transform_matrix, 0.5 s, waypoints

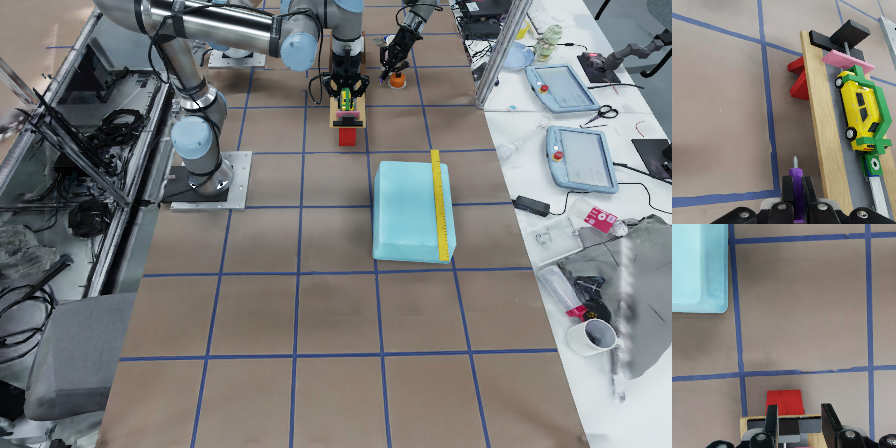R 463 -277 258, -1 -4 -100, -100 2 0, 33. L 616 7 137, -51 -49 -71, -84 11 53, 9. Camera 434 -1117 997, 0 49 -87, 100 -1 -1
right matrix: -0.018 -1.000 -0.006 0.463 -0.999 0.018 -0.043 -0.277 0.043 0.005 -0.999 0.258; gripper: 0.033
left matrix: 0.181 -0.843 -0.507 0.616 -0.866 0.108 -0.488 0.007 0.466 0.527 -0.711 0.137; gripper: 0.009

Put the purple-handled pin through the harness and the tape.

right matrix: -0.018 -1.000 -0.001 0.463 -0.999 0.018 -0.040 -0.278 0.040 0.000 -0.999 0.259; gripper: 0.032
left matrix: 0.709 -0.431 -0.557 0.575 -0.691 -0.584 -0.426 0.006 -0.142 0.687 -0.712 0.154; gripper: 0.000
